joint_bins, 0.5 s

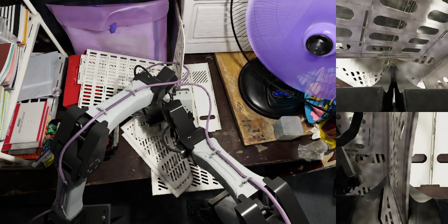R joints 28 78 36 -11 17 20, 287 -117 57, 65 2 -76, 4 -100 1, 21. L joints -38 126 96 -59 1 -59, 294 -44 26, -1 -1 -100, 35 -94 1, 0. Camera 29 -64 821, 37 -2 -93, -5 -100 0

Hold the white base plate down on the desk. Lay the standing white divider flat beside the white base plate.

128 128 129 127 128 129 0 128 130 125 132 128 127 0
